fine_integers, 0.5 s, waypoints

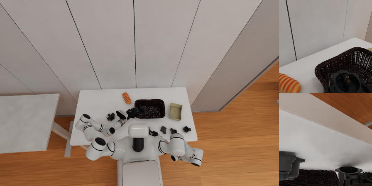R 212 -126 35, 72 54 -43, -60 80 0, 20. L 374 19 169, 68 -56 -46, -64 -77 0, 54. Camera -190 -2 1444, 51 -3 -86, -5 -100 0
21216,-12565,3518,-6472,19307,4095,1996,37435,1880,16901,22812,-8160,13779,5392

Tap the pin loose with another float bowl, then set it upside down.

20374,-13119,1764,-6698,20089,3876,0,37419,1875,16890,22815,-8160,13779,1276
